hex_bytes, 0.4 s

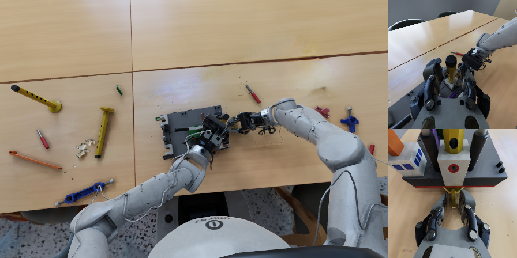R 161 885 194, -89 43 -16, -17 0 98, 29. L 113 710 185, 55 21 80, 83 -2 -56, 43. Camera 909, 0 98 21, 100 0 0

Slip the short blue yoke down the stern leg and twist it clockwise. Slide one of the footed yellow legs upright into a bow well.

86F7EA5AF7F37FC808BD08907DD5F57FA7FC812A14
